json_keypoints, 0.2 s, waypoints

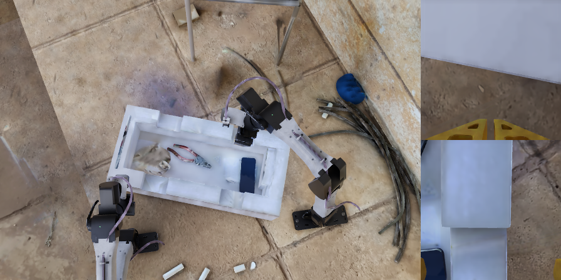R 331 -90 224, 15 35 -92, 95 -32 3, 80. L 154 334 168, 43 -7 -90, -14 -99 1, 3. Camera -56 59 1511, 27 -3 -96, -14 -99 -1
{"right": {"points": [313.2, -132.1, 334.9, 284.0, -74.1, 222.4, 378.6, -105.7, 225.8]}, "left": {"points": [102.6, 342.9, 276.2, 152.7, 322.7, 168.4, 156.0, 345.4, 168.1]}}

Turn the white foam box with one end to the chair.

{"right": {"points": [321.4, -115.8, 326.5, 289.4, -55.0, 216.1, 383.9, -87.7, 216.0]}, "left": {"points": [102.3, 341.3, 268.1, 152.9, 322.4, 160.3, 155.9, 345.1, 160.1]}}
